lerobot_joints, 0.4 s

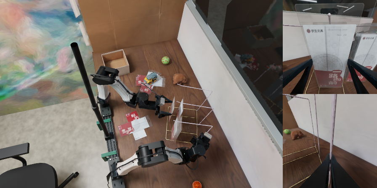R joints -4 126 72 42 -41 -7, 568 -175 149, 78 61 -16, 62 -79 -1, 3. L joints -36 96 37 57 -12 0, 402 15 214, 93 -37 -3, -37 -93 -2, 82. Camera 101 -458 1240, 13 51 -85, 97 -24 0
{"right_j1.pos": -3.8, "right_j2.pos": 126.4, "right_j3.pos": 71.8, "right_j4.pos": 42.1, "right_j5.pos": -41.4, "right_j6.pos": -7.0, "right_grip.pos": 3, "left_j1.pos": -35.8, "left_j2.pos": 96.4, "left_j3.pos": 37.0, "left_j4.pos": 57.1, "left_j5.pos": -12.5, "left_j6.pos": -0.3, "left_grip.pos": 90}

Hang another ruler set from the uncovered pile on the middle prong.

{"right_j1.pos": -3.8, "right_j2.pos": 126.4, "right_j3.pos": 71.8, "right_j4.pos": 42.1, "right_j5.pos": -41.4, "right_j6.pos": -7.0, "right_grip.pos": 0, "left_j1.pos": -35.3, "left_j2.pos": 98.6, "left_j3.pos": 39.4, "left_j4.pos": 57.2, "left_j5.pos": -12.1, "left_j6.pos": -0.3, "left_grip.pos": 79}
